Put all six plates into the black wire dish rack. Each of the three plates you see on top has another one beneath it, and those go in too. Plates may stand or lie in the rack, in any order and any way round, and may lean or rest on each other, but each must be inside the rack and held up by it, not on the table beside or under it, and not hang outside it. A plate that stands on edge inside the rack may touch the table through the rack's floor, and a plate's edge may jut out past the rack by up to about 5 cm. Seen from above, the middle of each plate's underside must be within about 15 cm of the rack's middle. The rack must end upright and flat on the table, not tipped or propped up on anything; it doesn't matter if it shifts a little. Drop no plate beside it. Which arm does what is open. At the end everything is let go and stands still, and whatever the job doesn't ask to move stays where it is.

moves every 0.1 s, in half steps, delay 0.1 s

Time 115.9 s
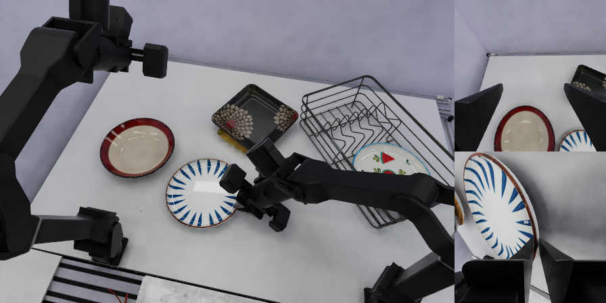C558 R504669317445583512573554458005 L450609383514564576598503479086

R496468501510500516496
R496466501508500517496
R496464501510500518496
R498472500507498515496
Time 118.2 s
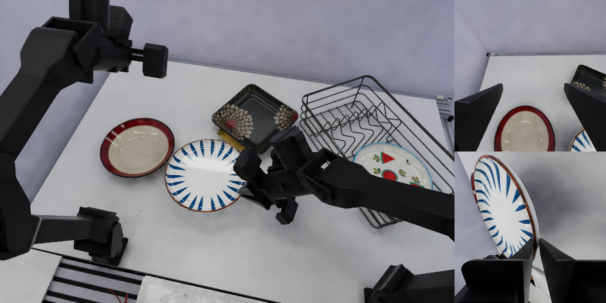C558 R507654321436573522561567457005 L450609383514564576598503479086

R633448581493568495496
R664442574491578496496
R687436554491586496496
R699434527491592498496
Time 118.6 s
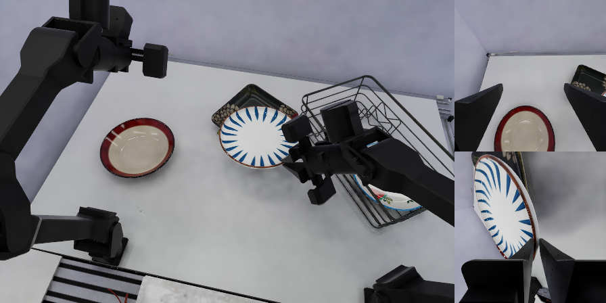C558 R535643336456577546535562430005 L450609383514564576598503479086

R698436494492592500496
R685442466494588499496
R666448444496584499496
R638456430496576499496
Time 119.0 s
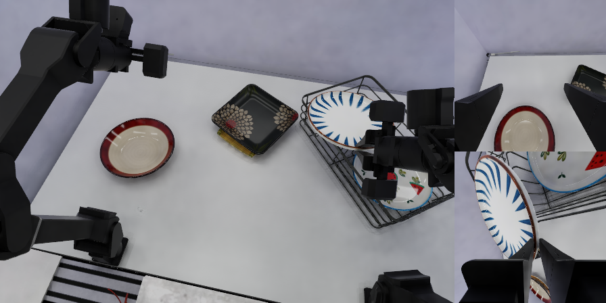C558 R573631335491580559487558420005 L450609383514564576598503479086

R606466427498562500496
R574476438498546500496
R541484462500528500496
R515492486500510500496
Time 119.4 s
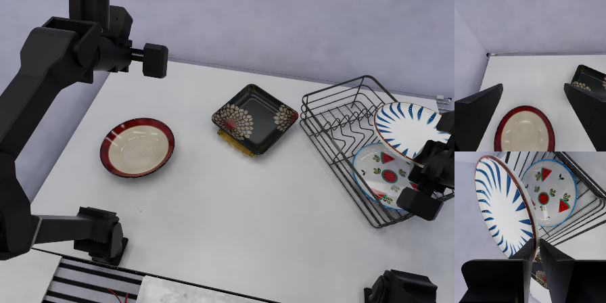C558 R592624323514581557456557430005 L450609383514564576598503479086

R503498497
hold
hold
hold
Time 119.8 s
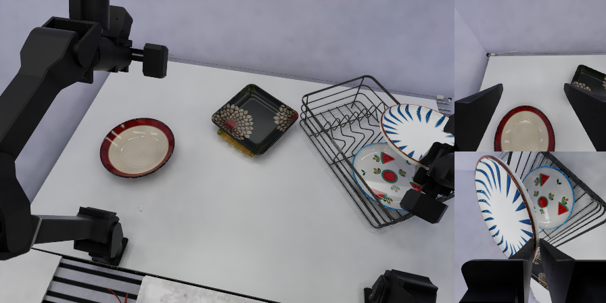C558 R593624322516581556455557431005 L450609383514564576598503479086

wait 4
R502510500498498500496
R504524501495496503496
R506532499491496504496
R506530499493496504496
R504520499495496503496
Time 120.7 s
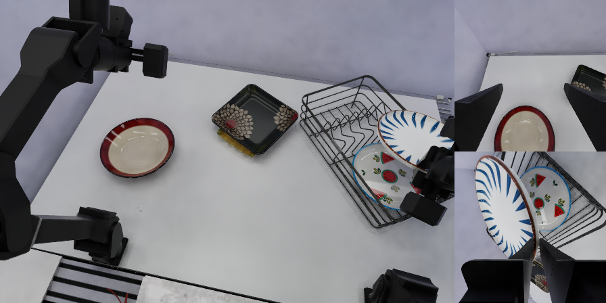C558 R594628321513583554455553428005 L450609383514564576598503479086

R506522499495496503496
R504524501493496504496
R506532499489496507496
R504530501491496506496
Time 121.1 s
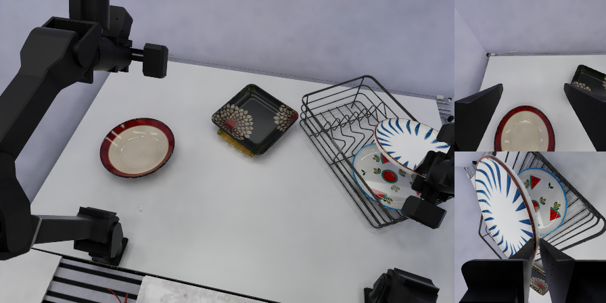C558 R595633321510586550456549425005 L450609383514564576598503479086

R504522501495496503496
R502522502493498504496
R500526502491498506496
R500532502489500507496
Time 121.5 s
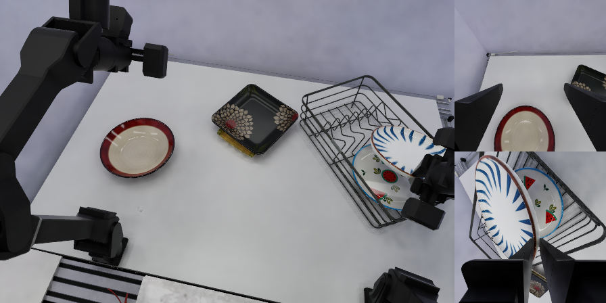C558 R596638321506589545456543421005 L450609383514564576598503479086

R501530504489500507496
R501522504493500504496
R500522502493500504496
R500526498489500507496
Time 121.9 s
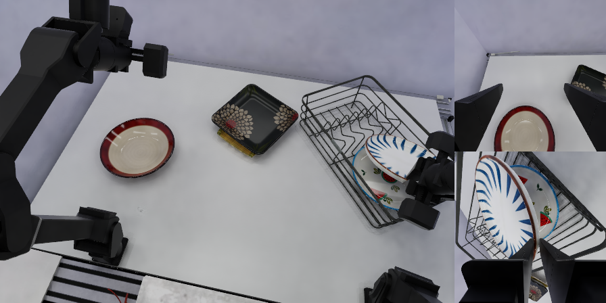C558 R596643322503592539454536419005 L450609383514564576598503479086

R500532498487500507496
R500530498489500507496
R498522498493500504496
R497522497491500504496
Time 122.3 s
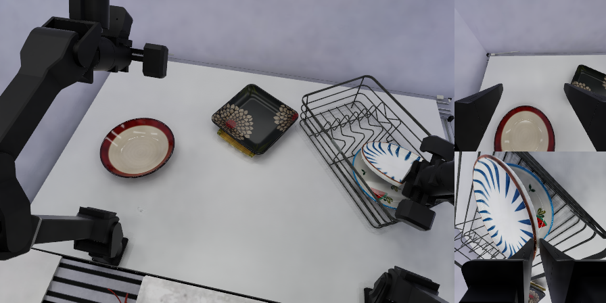C558 R596648321499595533453528416005 L450609383514564576598503479086

R496526493489500507496
R496530491487500507496
R496532491487500507496
R497524495491500506496
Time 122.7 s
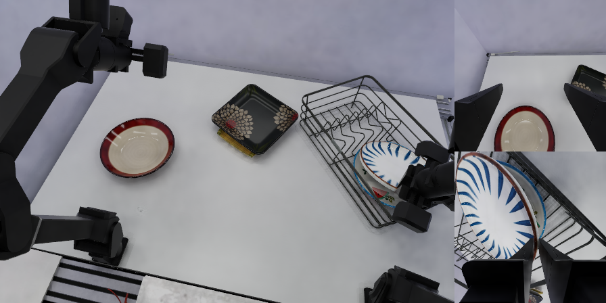C558 R595653320496596526452521415005 L450609383514564576598503479086

R497524495491500504496
R497528495489500507496
R496534493485500507496
R497532495485500507496
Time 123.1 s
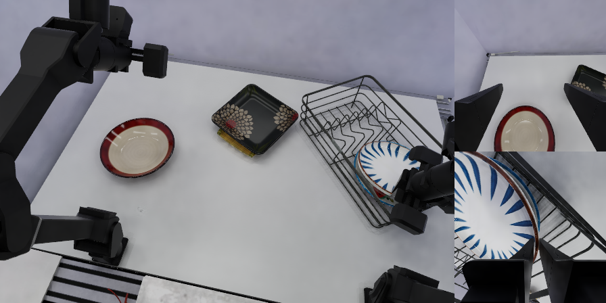C558 R595658320492598520452514413005 L450609383514564576598503479086

R497524495489502505496
R499518494493500504496
R499514496495500503496
R499512496495500503496
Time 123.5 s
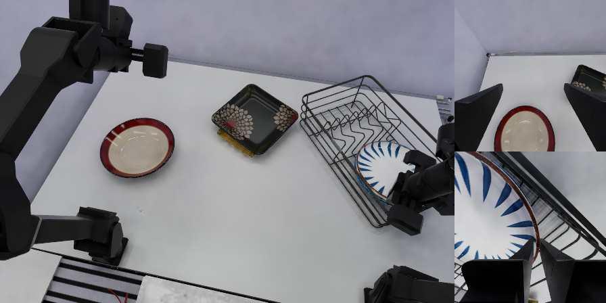C558 R595662319489598514452507413005 L450609383514564576598503479086

R498508498
R500504498498500500517
R500504498498500500517
R499490496498502500515
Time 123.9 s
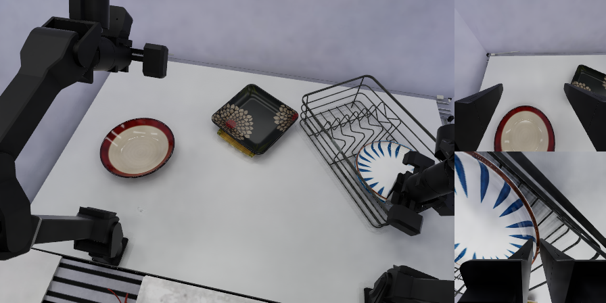C558 R595663319488598513452506413016 L450609383514564576598503479086

R497478497
R499472496
R499474496
R500474498
